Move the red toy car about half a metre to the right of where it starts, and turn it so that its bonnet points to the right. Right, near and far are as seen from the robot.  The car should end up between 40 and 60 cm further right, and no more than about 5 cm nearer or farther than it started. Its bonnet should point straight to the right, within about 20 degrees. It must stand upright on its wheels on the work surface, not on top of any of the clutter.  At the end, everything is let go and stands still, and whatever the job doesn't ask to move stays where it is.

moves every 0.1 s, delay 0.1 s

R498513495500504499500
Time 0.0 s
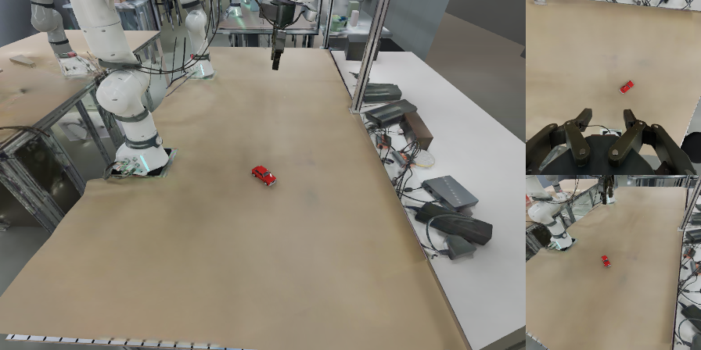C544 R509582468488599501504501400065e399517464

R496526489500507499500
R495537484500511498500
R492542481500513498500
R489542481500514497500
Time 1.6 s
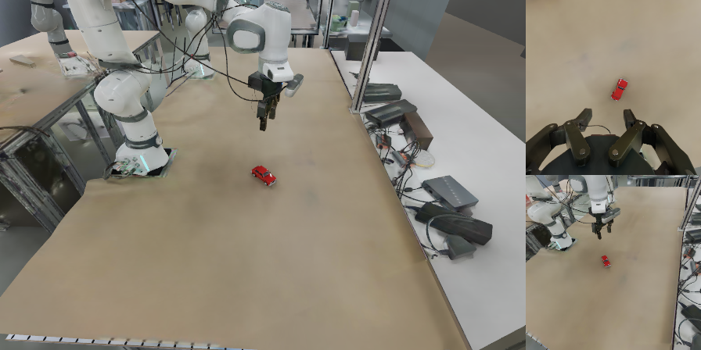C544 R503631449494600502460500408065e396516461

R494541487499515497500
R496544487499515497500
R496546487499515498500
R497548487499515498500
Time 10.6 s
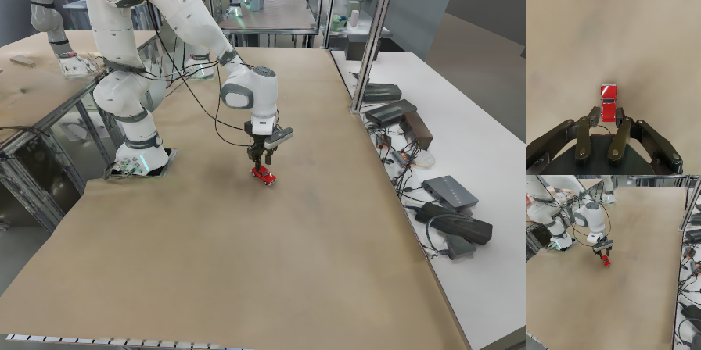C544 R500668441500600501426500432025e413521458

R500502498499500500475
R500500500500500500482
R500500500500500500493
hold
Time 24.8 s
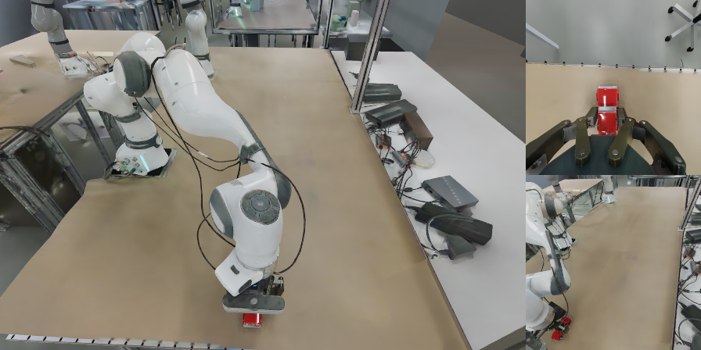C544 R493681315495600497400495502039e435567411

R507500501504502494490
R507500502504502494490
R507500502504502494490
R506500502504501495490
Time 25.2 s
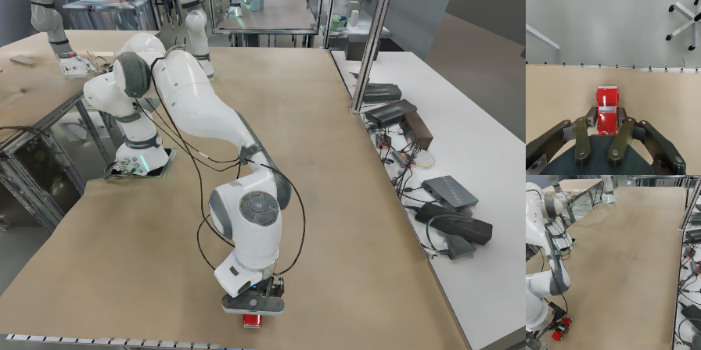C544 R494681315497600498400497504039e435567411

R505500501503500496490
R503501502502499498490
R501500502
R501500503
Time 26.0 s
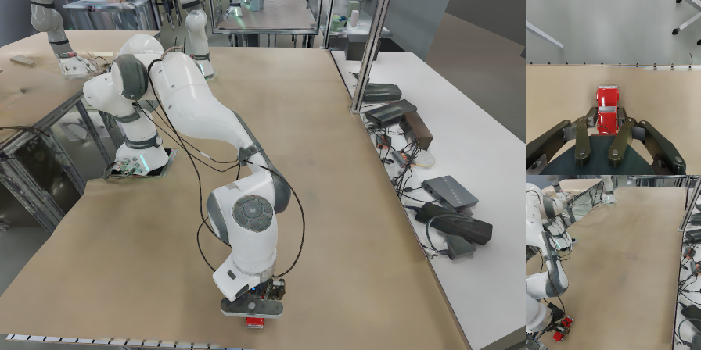C544 R496681316500600500400500504039e434567410

hold
R499500500500500500526
R499500500500500500526
R499500500500500500526
R499500500500500500522
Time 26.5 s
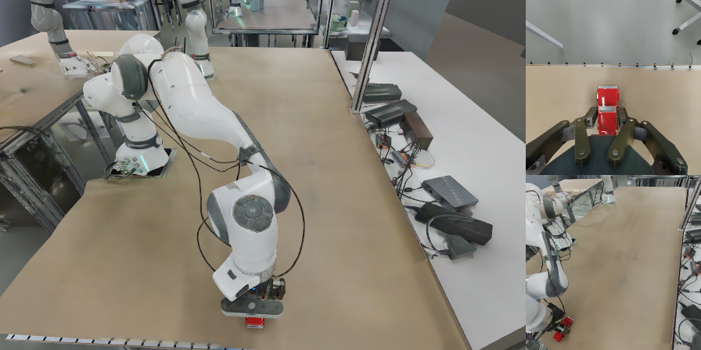C544 R496681316500600500400500504051e434567410

R499500500500500500513
hold
hold
hold
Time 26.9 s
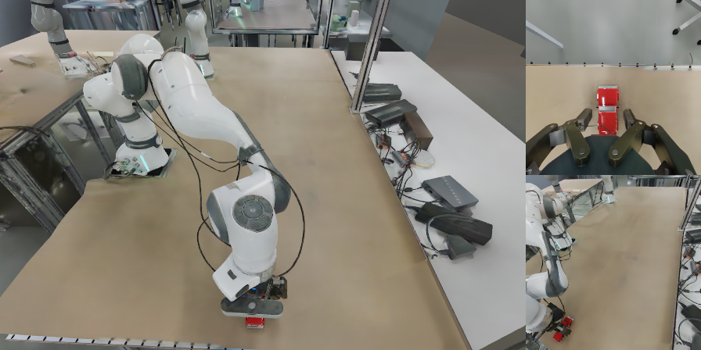C544 R495681315500600500400500504064e434567410

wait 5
R499491500
R499482501
R499467501
R500455502
R500449503
R499449504
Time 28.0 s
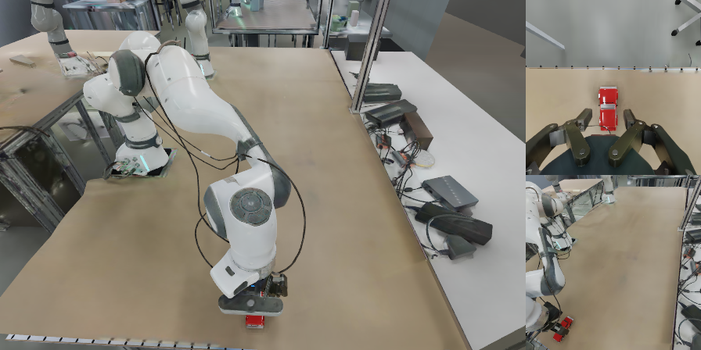C544 R496672315501600500400501505064e433564411

R498459504
R497470504
R497483503
R496493502499500503500
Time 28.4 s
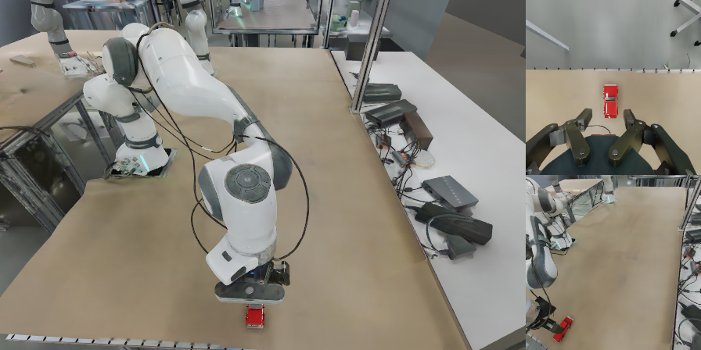C544 R496661315503600501400503505064e432559412

R496497502499500503500
R496498501499500503500
R496498501499500503500
R496498501499500503500
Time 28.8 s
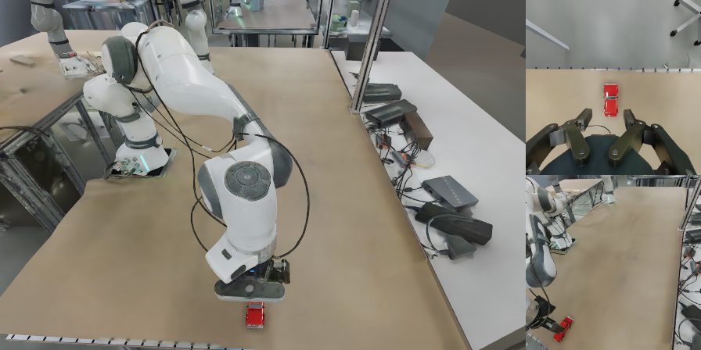C544 R496661315502600502400502505064e431559412

R497498500498500503500
R497498500
R497498499
R497499499
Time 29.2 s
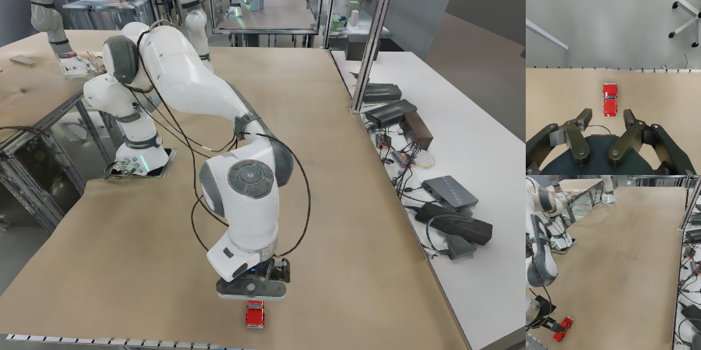C544 R496661316500600501400500503064e432559413

R498499500
hold
hold
hold
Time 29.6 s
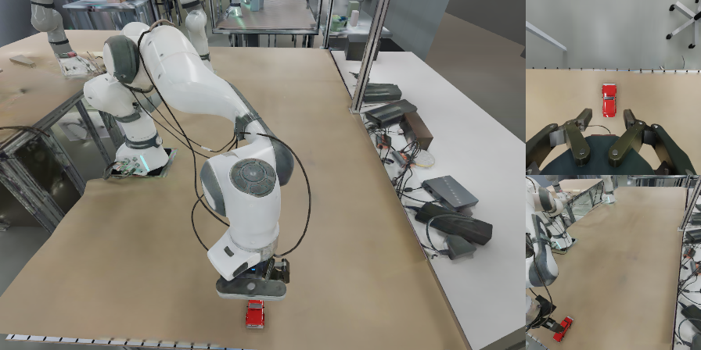C544 R495660315499600500400499504064e432559413

hold
hold
hold
hold
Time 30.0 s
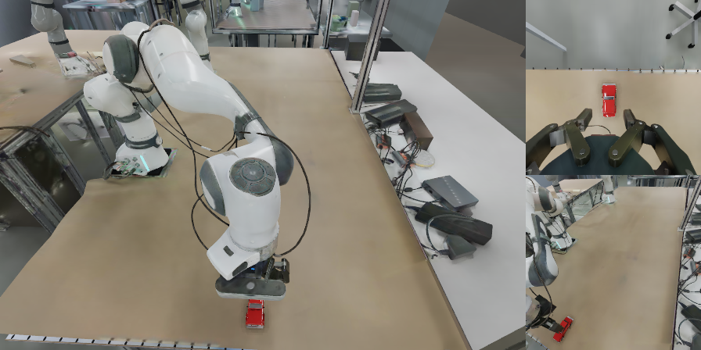C544 R495660315499600500400499505064e432558413

hold
hold
hold
hold
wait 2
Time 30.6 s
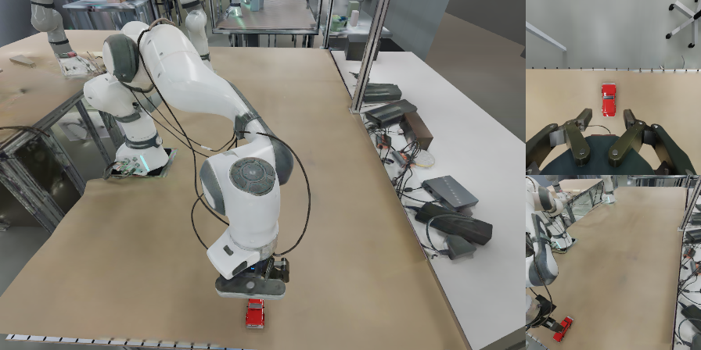C544 R495660316499600500400499505064e432558413

hold
hold
hold
hold
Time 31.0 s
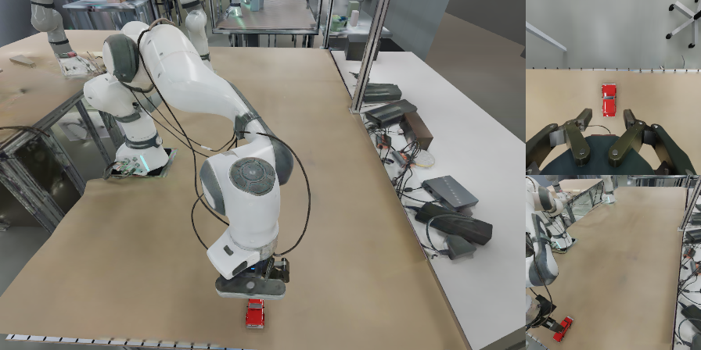C544 R495660316500600500400500505064e432558413

hold
hold
hold
hold
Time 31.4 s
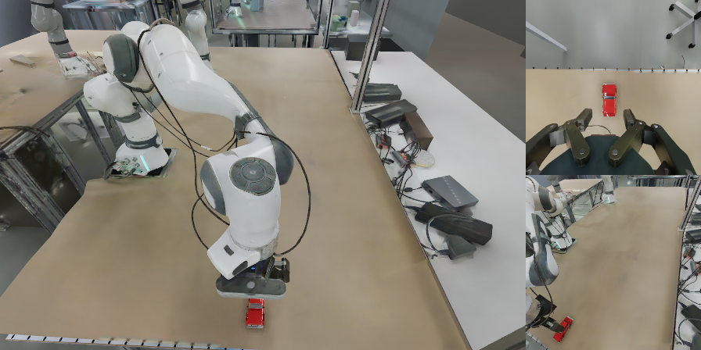C544 R495660316500600500400500504064e432558413

done
